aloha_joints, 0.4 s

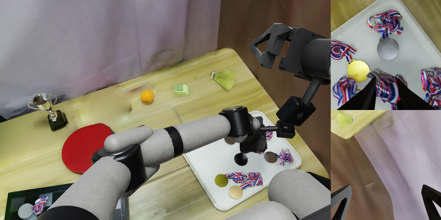R joints 47 68 126 -142 27 -40 -84, 277 -256 449, 79 3 -61, 30 85 43, 89. L joints -41 -23 -87 -68 7 41 -42, 244 -327 58, -22 -42 -88, -87 50 -2, 24. Camera 19 72 825, 50 -22 -84, -40 -92 0
[-0.723, -0.398, -1.518, -1.191, 0.131, 0.724, -0.731, 0.27, 0.817, 1.186, 2.206, -2.475, 0.463, -0.696, -1.458, 0.99]

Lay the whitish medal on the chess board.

[-0.821, -0.253, -1.503, -1.386, 0.181, 0.738, -0.751, 0.20, 0.817, 1.186, 2.206, -2.475, 0.463, -0.696, -1.458, 0.99]
